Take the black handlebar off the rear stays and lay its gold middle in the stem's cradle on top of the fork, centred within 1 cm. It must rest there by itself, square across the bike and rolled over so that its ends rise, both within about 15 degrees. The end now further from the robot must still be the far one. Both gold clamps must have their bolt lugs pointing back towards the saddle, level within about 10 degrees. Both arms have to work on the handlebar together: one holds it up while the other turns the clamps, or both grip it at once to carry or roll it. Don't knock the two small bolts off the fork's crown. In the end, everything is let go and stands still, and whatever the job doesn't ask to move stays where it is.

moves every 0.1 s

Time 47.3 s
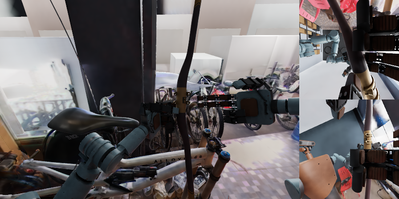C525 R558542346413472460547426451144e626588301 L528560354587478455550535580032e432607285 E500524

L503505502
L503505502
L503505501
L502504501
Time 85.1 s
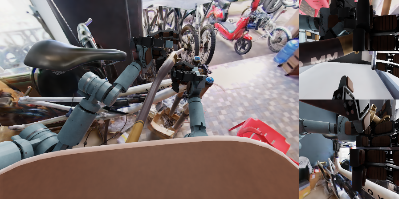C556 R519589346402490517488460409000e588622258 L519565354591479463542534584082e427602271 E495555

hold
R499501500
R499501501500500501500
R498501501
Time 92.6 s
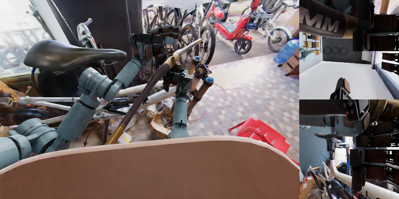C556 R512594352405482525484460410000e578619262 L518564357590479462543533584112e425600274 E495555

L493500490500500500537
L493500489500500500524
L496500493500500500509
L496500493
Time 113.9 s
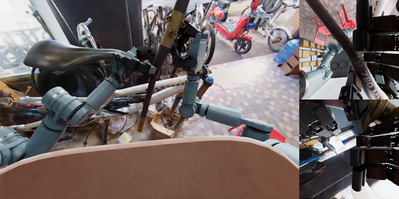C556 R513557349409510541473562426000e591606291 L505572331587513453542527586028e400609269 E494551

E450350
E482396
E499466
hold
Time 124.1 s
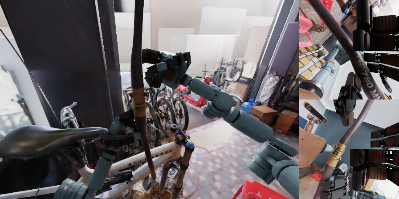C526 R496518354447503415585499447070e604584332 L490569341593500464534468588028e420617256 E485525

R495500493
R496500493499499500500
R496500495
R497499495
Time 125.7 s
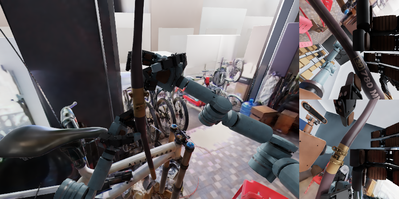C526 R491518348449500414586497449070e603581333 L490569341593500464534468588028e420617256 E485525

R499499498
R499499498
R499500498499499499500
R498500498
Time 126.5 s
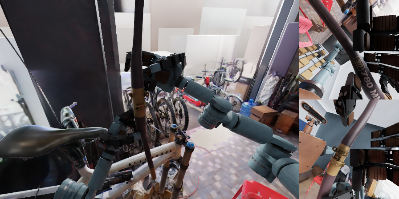C526 R491518347450500414586496450070e603581333 L490569341593500464534468588028e420617256 E485525

hold
hold
R498499496500500500486
R496500493500500500487
R496500492
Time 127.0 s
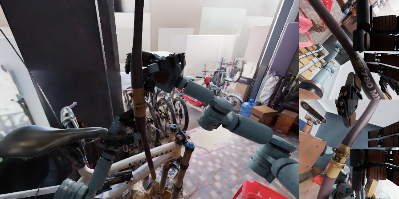C526 R490518345450500414586496450056e602581333 L490569341593500464534468588028e420617256 E485525

R496500494
R498499496
R498499496
R497500495
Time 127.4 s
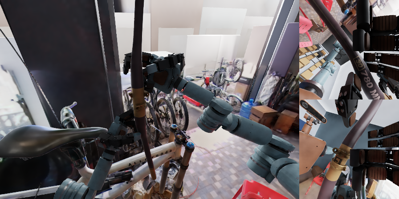C526 R488518343450500414586496450056e601581333 L490569341593500464534468588028e420617256 E485525

R497500495
R498499496
R498499496e494506499
R498500497e493507499
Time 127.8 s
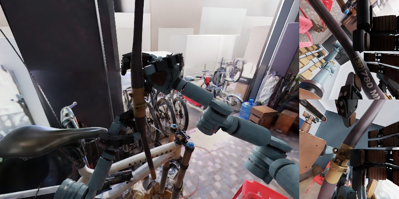C526 R487518342449501414586496449056e600582333 L490569341593500464534468588028e420617256 E485525

R499499497
R499500497
R498500497
R498499498
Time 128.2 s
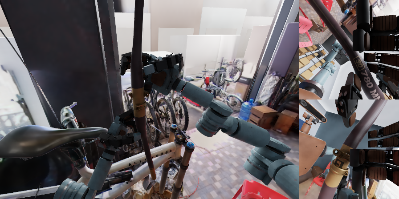C526 R487518341450500414586496450056e599583333 L490569341593500464534468588028e420617256 E485525

R499499498
R499500498e494507498
R499500498e493508498
R499498497
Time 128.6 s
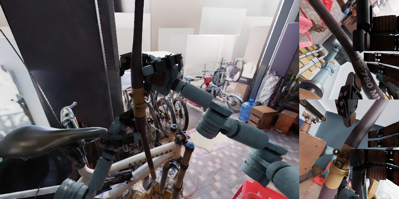C526 R486518339450500414586496450056e597585333 L490569341593500464534468588028e420617256 E485525

hold
hold
R499500499
R499500498
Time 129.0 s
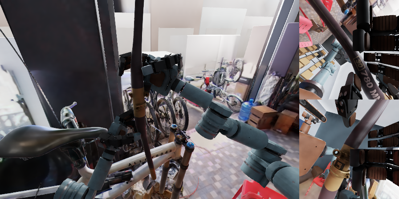C526 R486518339450500414586496450056e596585333 L490569341593500464534468588028e420617256 E485525

R499500498e494507498
R499500497e492507498
R499499498
hold
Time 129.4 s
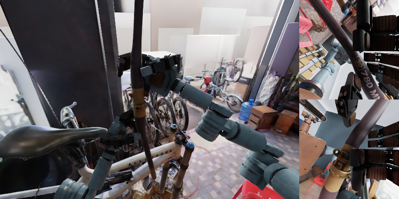C526 R485518338450500414586496450056e594587332 L490569341593500464534468588028e420617256 E485525

hold
hold
hold
R500499499500500500460
R500499499500500500460
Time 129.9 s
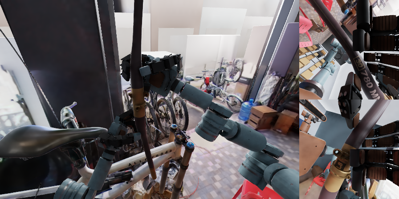C526 R485518338450501414586496450028e594587332 L490569341593500464534468588028e420617256 E485525

R500500500500500500479
R500500500500500500479
R500499500500500500479
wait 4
L500500500500500500514
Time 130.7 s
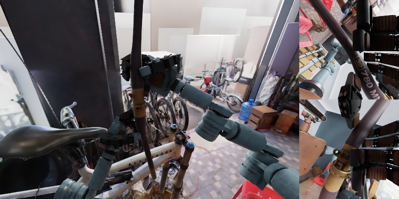C526 R485518338450501414586496450029e594587332 L490569341593500464534468588028e420617256 E485525

L500500500500500500512
L500500500500500500511
hold
hold
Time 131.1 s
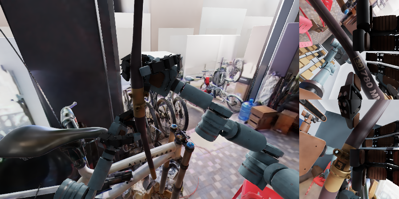C526 R485518338450501414586496450029e594587332 L490569341593500464534468588033e420617256 E485525

hold
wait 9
L500499500500500500540
L500499500500500500540
L500500500500500500540
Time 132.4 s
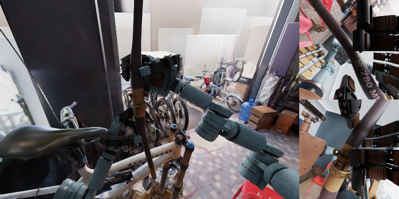C526 R485518338450501414586496450029e594587332 L490569341593500464534468588076e420617256 E485525

L500500500500500500540
L500500500500500500540
L500500500500500500540
L500499500500500500526
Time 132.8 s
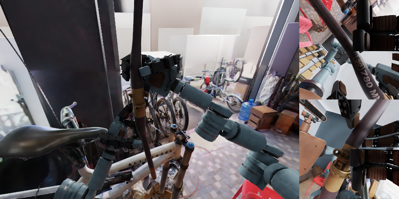C526 R485518338450501414586496450029e594587332 L490569341593500464534468588137e420617256 E485525

L500499500500500500510
hold
hold
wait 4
L494498497499500501500
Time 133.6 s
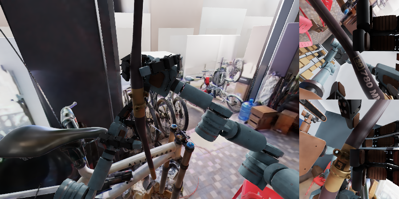C526 R485518338450501414586496450029e594587332 L489568341593500464534468588142e419617256 E485525

L489497495497500501500
L488498494497500501500
L488498494497500501500
Re495506498 L488497494497499501500
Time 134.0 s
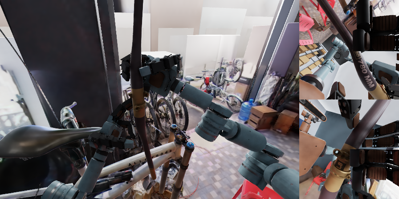C526 R485518338450501414586496450029e594587332 L485566339593499464534472590142e413620254 E485525

Re494507497 L493498497
R506500501499500501490 L499496497497500501500
R512500503500503501490 L501492496494500501500
R513500504500504500490 L501490495493500501500
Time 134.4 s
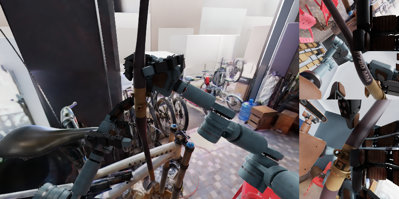C526 R488518338448500415585496448029e595589331 L483564337594497465534480592143e409622252 E485525

R512500504500503500490 L501490495494500501500
R512500506501503500490 L502490495494500501500
R511500508501503500490 L503490497493500501500
R511500508500503500490e500510495 L504490497493500502500
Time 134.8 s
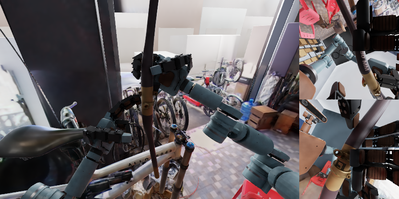C526 R493518341444501417583497444029e599590331 L484560336594495466534491594143e405621253 E485525

R511500507500503500490e498511495 L504490496494500502500
R510498509499503501490 L503489496494499501500
R508500511500503500490 L502489497493499501500
R508500512501503500490 L502489497493500501500
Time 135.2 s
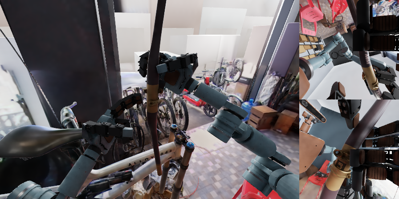C526 R496518343441500419581498441029e600592329 L485557335594494467533500595143e404620255 E485525

R507500512501503500490 L502490497494500501500
R505500512500503500490 L501489496494500501500
R503500513500503500490e493507498 L500490497493500501500
R503500513500503500490e491507498 L499489497493500501500
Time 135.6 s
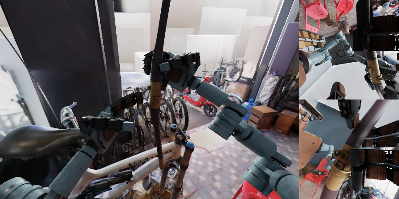C526 R499518351436501423577498436029e600593329 L486553333594492468533512594143e404617259 E485525

R503499512500503501490 L499489497494500501500
R501501507 L500493497
R499501506 L499494498497500501500
R498501509500501500490 L498493498495500501500
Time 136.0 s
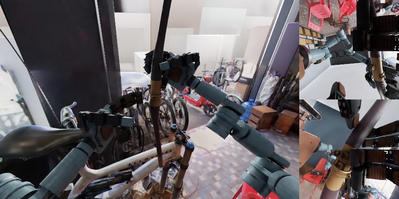C526 R499518354434501424576499434029e599594329 L485550332595491469532519593143e405615262 E485525

R499501510500502500490 L498492498496499501500
R499501509 L498493498496499501500
R498501508500502499490 L498493498496500500500
R498500507 L498494499497500500500
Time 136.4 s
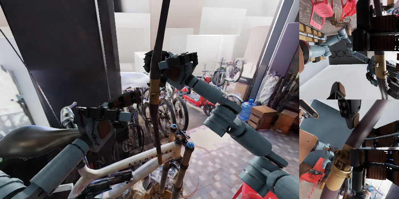C526 R499518358433501426574499433029e597594329 L484547332595490470532526591143e407612265 E485525

R499500505e490505498 L499496499498500501500
R499501504e489507497 L499496499498500501500
R499500504499500501490 L499496499498500500500
R499501505 L499496498498500500500
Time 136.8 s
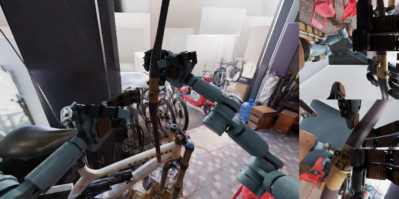C526 R498517359432501427573499432029e594595329 L484546331595490470531529590143e407611267 E485525

R498501504500501500490 L499497499498500500500
R498501504 L499497499498500500500
R499502504 L499497499
R499501503 L499497499498500500500
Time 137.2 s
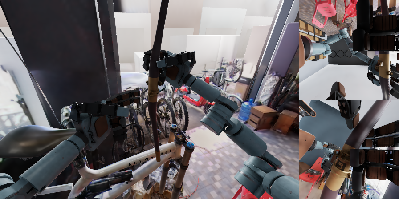C526 R498517361431501427573500431029e593595329 L483545331595489471531532590143e408609268 E485525

R499501503 L499498500
R499501503500501500490 L499498500499500501500
R499501503 L499498499e497494505
R499502502 L499497499499500500500
